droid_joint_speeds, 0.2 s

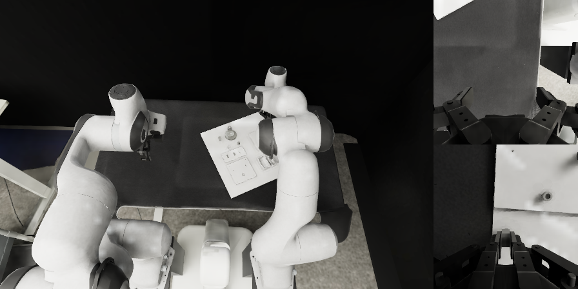R joints 7 41 -9 -96 4 137 103, 677 -270 55, 0 -5 -100, -49 87 -4, 11. L joints 0 -41 -1 -154 -1 113 45, 329 243 318, 1 0 -100, -100 0 -1, 85. Camera -122 -15 1177, 48 1 -88, 3 -100 1

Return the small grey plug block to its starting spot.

[0.00, 0.03, 0.00, 0.02, 0.00, 0.01, 0.00, 1.00, 0.00, 0.00, 0.00, 0.00, 0.00, 0.00, 0.00, 0.00]
